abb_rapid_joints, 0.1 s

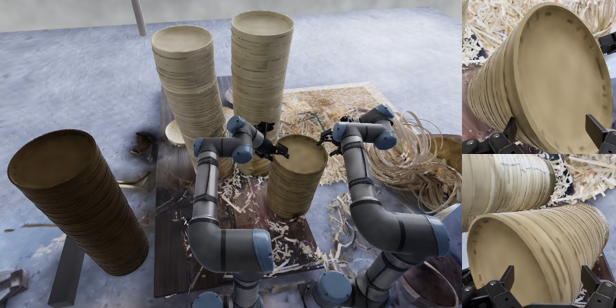R joints -105 -97 -77 -95 126 9, 532 -370 410, 17 56 -81, -36 -73 -58, 87. L joints -99 -99 -79 -89 46 21, 512 -154 409, -7 -69 -72, -48 -60 63, 88. Camera -244 202 1320, 67 -11 -74, -16 -99 0
T_ROB_R: MoveAbsJ [-105.0,-96.9,-77.5,-94.7,125.6,9.1], vmax, fine, tool0;
T_ROB_R: g_MoveTo 87.4;
T_ROB_L: MoveAbsJ [-98.7,-99.3,-79.2,-89.2,45.9,20.5], vmax, fine, tool0;
T_ROB_L: g_MoveTo 87.5;

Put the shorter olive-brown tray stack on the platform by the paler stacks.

T_ROB_R: MoveAbsJ [-104.7,-96.8,-77.8,-94.4,126.1,9.5], vmax, fine, tool0;
T_ROB_L: MoveAbsJ [-98.3,-99.0,-79.3,-89.4,45.9,21.0], vmax, fine, tool0;
